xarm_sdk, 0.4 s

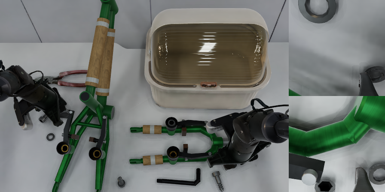R 306 -194 16, 0 1 -100, 35 -94 -1, 37. L 469 296 22, 16 -30 -94, 88 48 0, 36. Camera -13 -8 852, 54 6 -84, 3 -100 -5
right.set_servo_cartesian([305.6, -194.4, 16.2, -179.7, -0.3, 20.6])
right.set_gripper_position(316)
left.set_servo_cartesian([469.2, 295.5, 22.1, -179.8, 20.0, 118.5])
left.set_gripper_position(310)

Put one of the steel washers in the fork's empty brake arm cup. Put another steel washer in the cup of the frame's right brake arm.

right.set_servo_cartesian([303.7, -194.9, 7.5, -179.7, -0.1, 19.8])
right.set_gripper_position(311)
left.set_servo_cartesian([465.4, 288.7, 10.5, -179.9, 19.7, 117.0])
left.set_gripper_position(305)
